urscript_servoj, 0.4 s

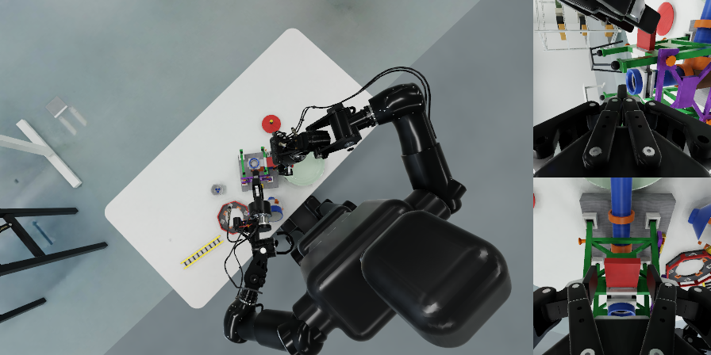R joints 94 -22 -14 92 -65 39 -15, 377 -43 180, 24 34 -91, -81 59 1, 54. L joints -18 25 -36 -114 51 26 20, 386 43 216, 76 -55 -35, -28 20 -94, 0. Camera 274 85 1173, 8 -6 -99, -69 -73 -1
servoj([1.6343, -0.3835, -0.2440, 1.6024, -1.1407, 0.6829, -0.2627]) # right
rq_move(98) # right
servoj([-0.3199, 0.4384, -0.6252, -1.9889, 0.8860, 0.4462, 0.3431]) # left
rq_move(255) # left

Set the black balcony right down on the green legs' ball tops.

servoj([1.7107, -0.4927, -0.2246, 1.6845, -1.0682, 0.7417, -0.2797]) # right
rq_move(96) # right
servoj([-0.3308, 0.8878, -0.5863, -2.0698, 1.0131, 0.1272, 0.3140]) # left
rq_move(136) # left
